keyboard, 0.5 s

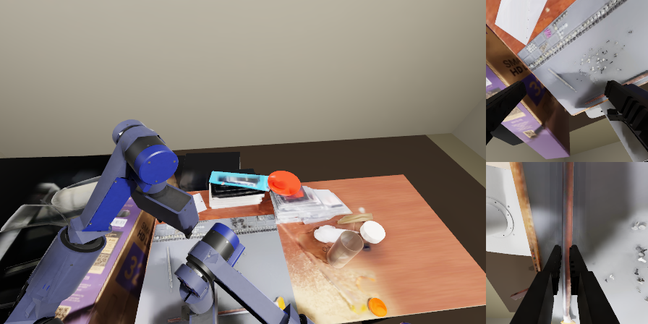R -76 627 89, 0 100 -1, -11 1 99, 8. L -168 488 251, 0 100 0, 88 0 -47, 82. Base. Camera 654, 0 72 70, 100 -1 0

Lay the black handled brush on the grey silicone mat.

R> z48
